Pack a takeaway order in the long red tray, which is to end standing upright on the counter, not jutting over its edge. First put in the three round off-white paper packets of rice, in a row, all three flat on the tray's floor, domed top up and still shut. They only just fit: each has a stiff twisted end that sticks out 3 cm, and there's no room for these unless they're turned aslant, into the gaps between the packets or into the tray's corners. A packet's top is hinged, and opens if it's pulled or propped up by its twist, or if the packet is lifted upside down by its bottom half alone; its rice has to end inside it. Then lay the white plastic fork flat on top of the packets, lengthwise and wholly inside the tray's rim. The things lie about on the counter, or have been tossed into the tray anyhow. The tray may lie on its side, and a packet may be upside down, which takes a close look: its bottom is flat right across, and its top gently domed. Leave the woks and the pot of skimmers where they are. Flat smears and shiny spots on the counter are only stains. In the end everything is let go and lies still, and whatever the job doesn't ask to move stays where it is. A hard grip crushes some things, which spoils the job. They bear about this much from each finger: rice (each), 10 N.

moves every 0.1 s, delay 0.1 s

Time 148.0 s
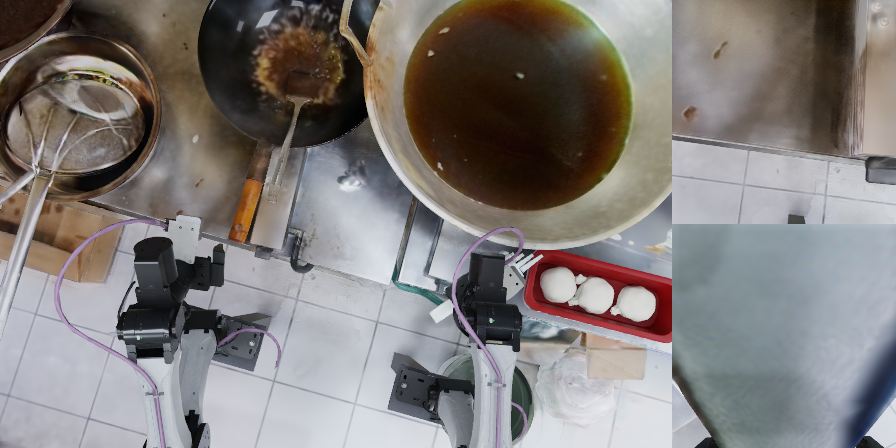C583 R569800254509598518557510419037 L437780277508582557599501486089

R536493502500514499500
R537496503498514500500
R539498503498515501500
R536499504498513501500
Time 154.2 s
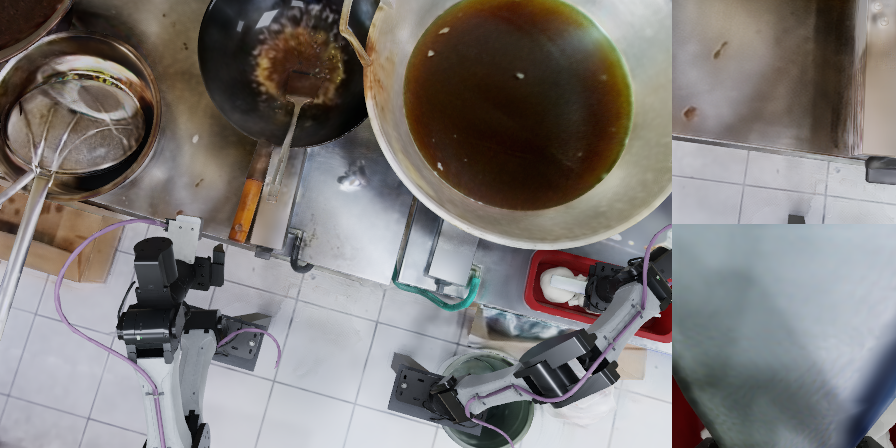C583 R639834256500600500479500402037 L437780277508582557599501486089

R499500501499500500516
R499500501499500500516
R499500501499500500510
hold
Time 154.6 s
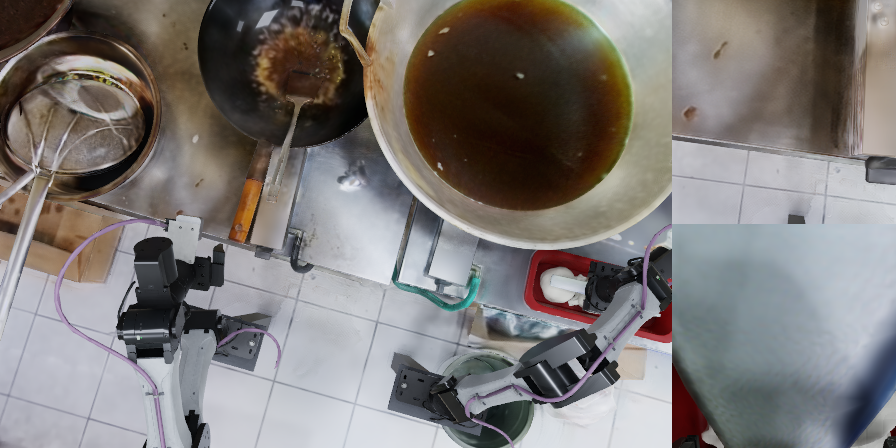C583 R639834256500600500479500402052 L437780277508582557599501486089

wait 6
R499484500
R498470501
R496456502501500499500
R492449501501499498500
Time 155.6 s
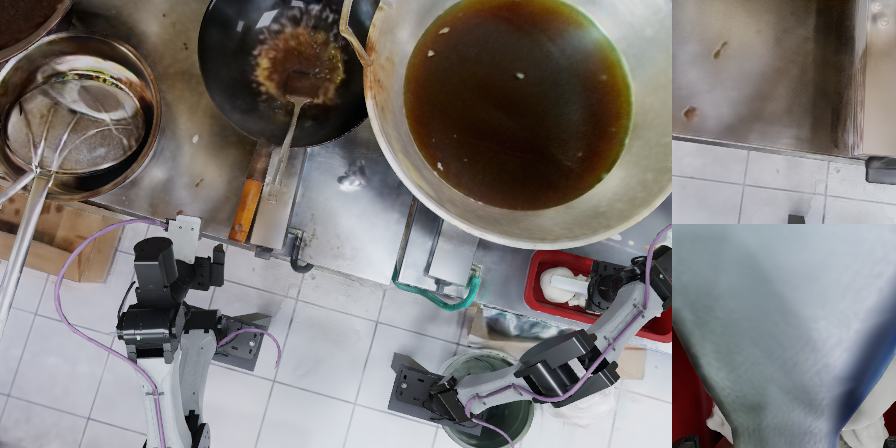C583 R640829257500600500478500402052 L437780277508582557599501486089

R476443498503496496500
R463436497505494493500
R450436495507492492500
R444443493507490493500
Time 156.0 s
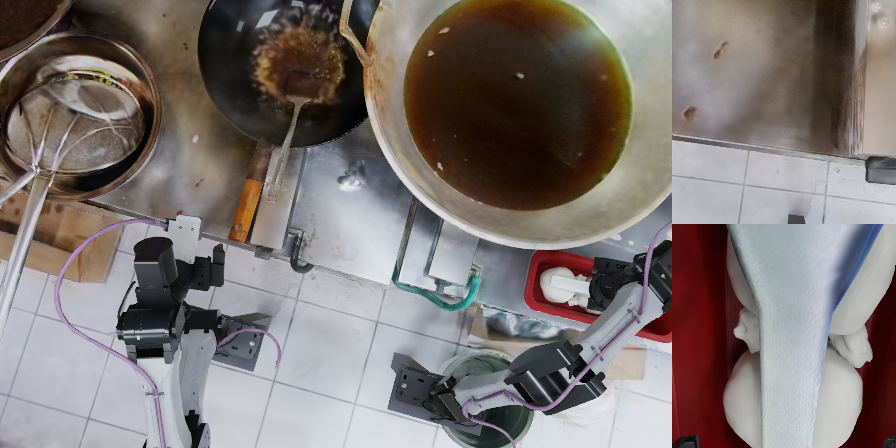C583 R631813258505600504484504401052 L437780277508582557599501486089

R446460492505490496500
R451473493503490498500
R455480494503491499500
R455484494502490499500
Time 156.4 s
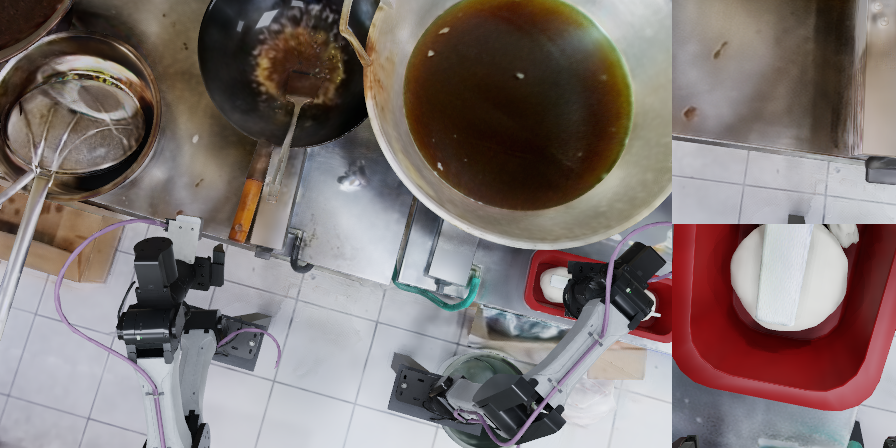C583 R615802256508599508496508400052 L437780277508582557599501486089

R454485493502489499500
R453487492502488499500
R454493488501488500500
R457498485499489501500
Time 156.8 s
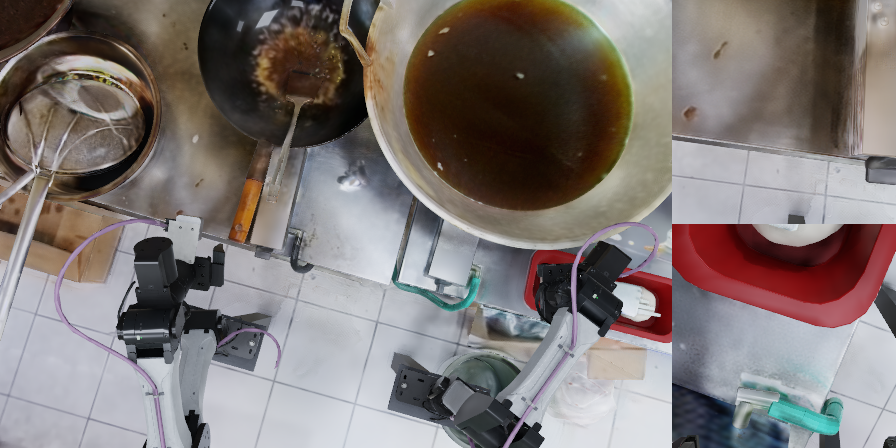C583 R601799255507599510509509401052 L437780277508582557599501486089

R461501484498490502500
R471501487499492502500
R477503488498493502500
R481505489498494502500
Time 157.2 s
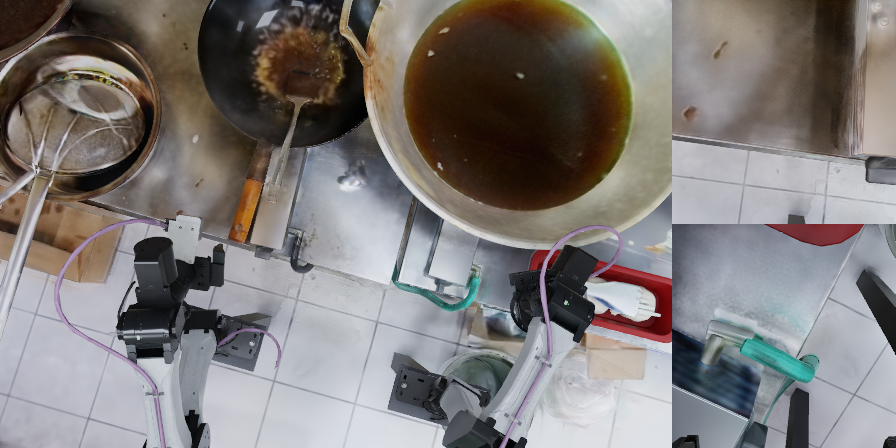C583 R591800251504600507518506402052 L437780277508582557599501486089

R482506490497494502500
R484505491498495502500
R487503492499496501500
R488503492499496501500
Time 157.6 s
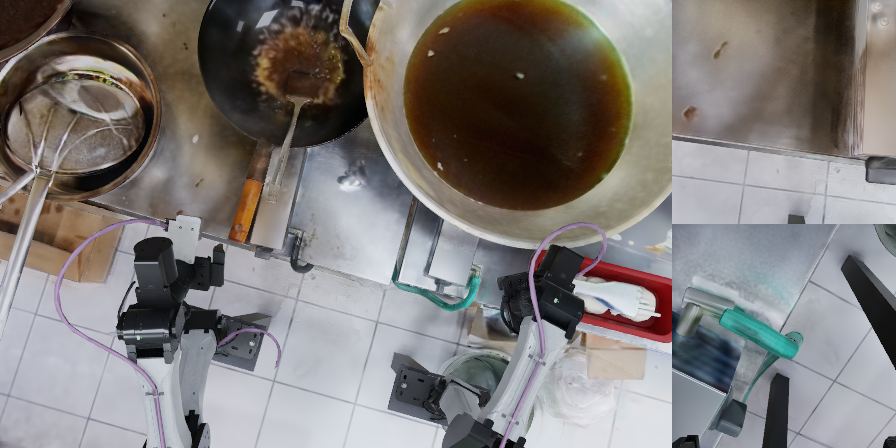C583 R586802250501600502523502403052 L437780277508582557599501486089

R489502492499497501500
R489502492499497501500
R489503491499497501500
R490503492499497501500
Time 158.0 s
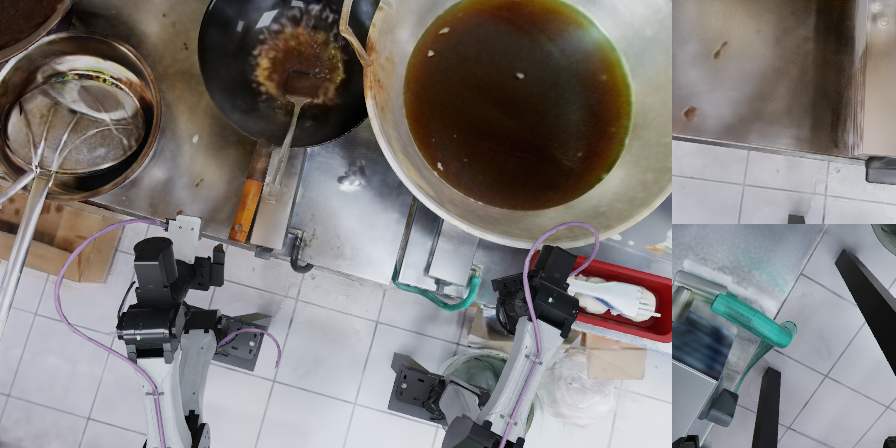C583 R584803249501600501526501403052 L437780277508582557599501486089

R492503493
R494502494
R494502494
R494502494
R494502494
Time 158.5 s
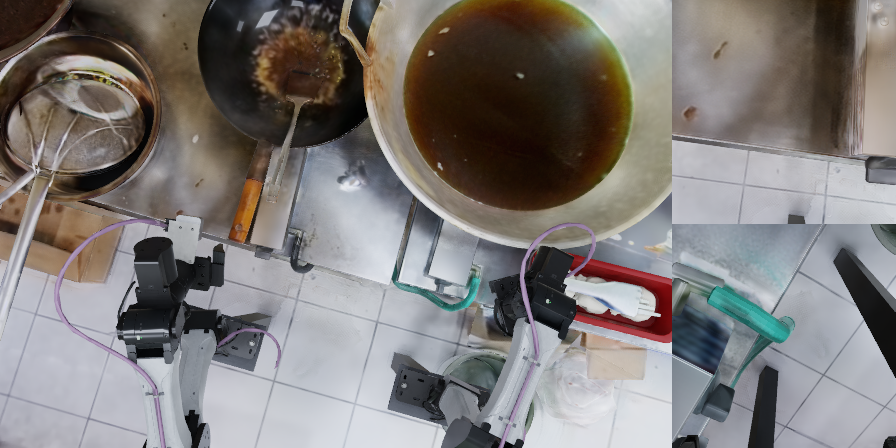C583 R583803248501600501527500404052 L437780277508582557599501486089

R496501496
R499499498
hold
hold
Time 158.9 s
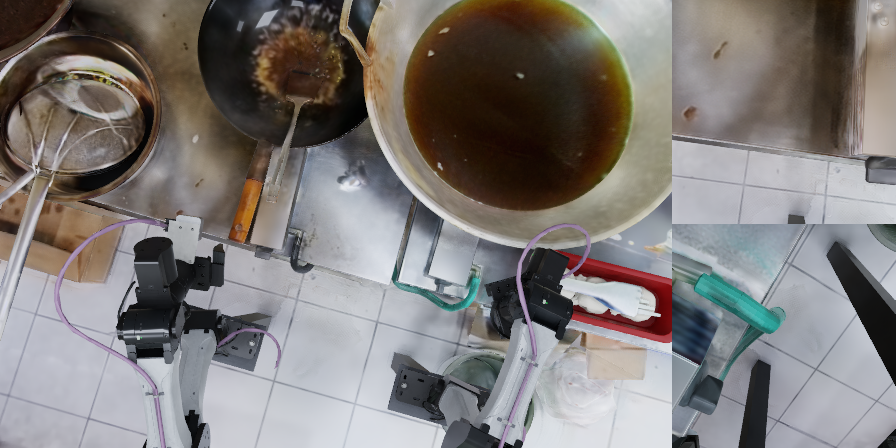C583 R582804247500600499527499404052 L437780277508582557599501486089

hold
hold
hold
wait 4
R499500498504500499538
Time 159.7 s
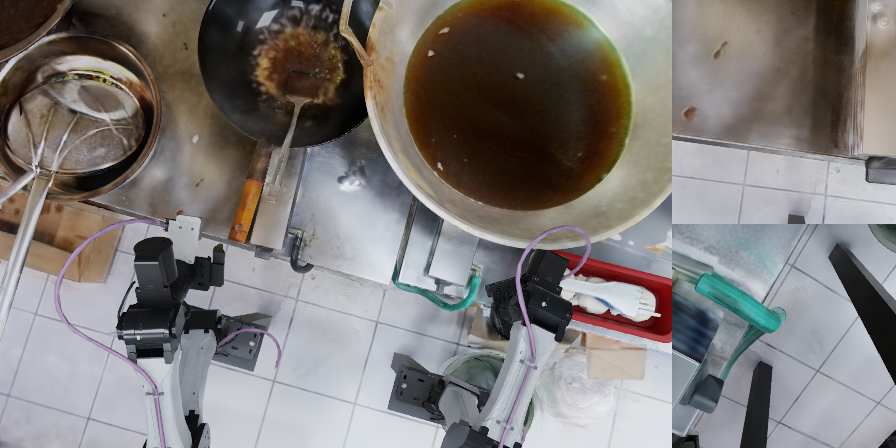C583 R582803247500600500527500404052 L437780277508582557599501486089

R497500496508500497538
R496499494510500496520
R497498496512500495500
R498499499511500495500
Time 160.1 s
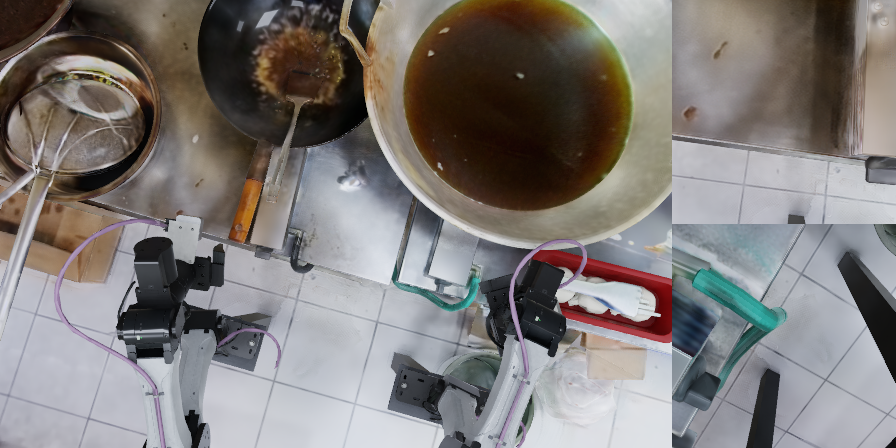C583 R580803244504600507528506404089 L437780277508582557599501486089

R499500499511500495500
R500500501509500496500
R502499504507500497500
R502499506504500498500
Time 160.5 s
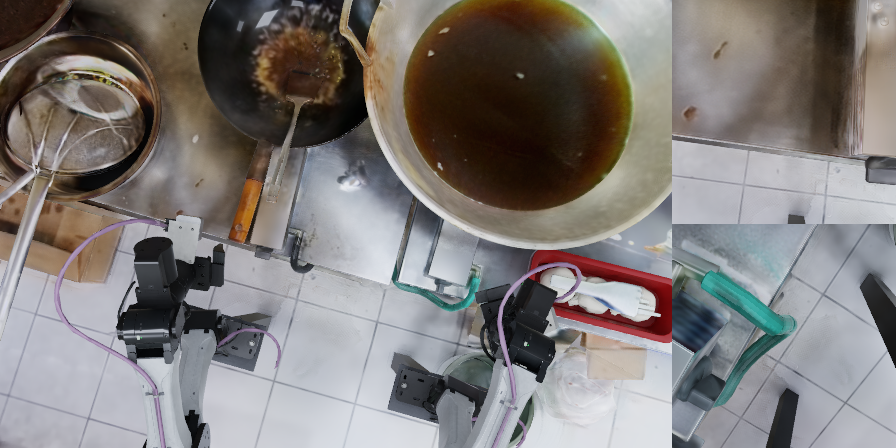C583 R579803241507599515528513405089 L437780277508582557599501486089

R502500506
R502500505
R502501504
R502500504
